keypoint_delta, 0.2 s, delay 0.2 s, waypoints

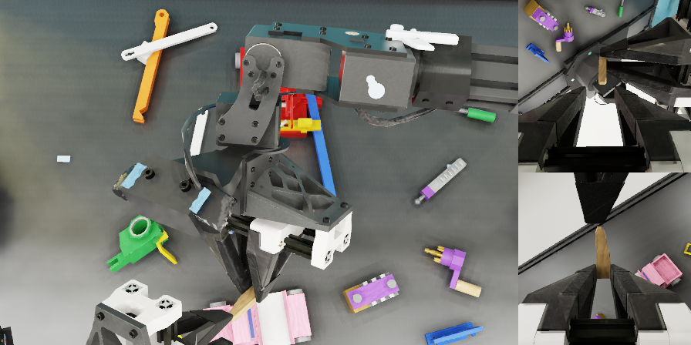R -12 518 44, -5 65 -76, -84 39 38, 11. L -41 487 5, 55 65 52, 3 -64 77, 24. Camera 780, -1 96 27, 100 1 0

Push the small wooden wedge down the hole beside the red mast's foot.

R499500500494504504512496496 L509513512498496505498502499
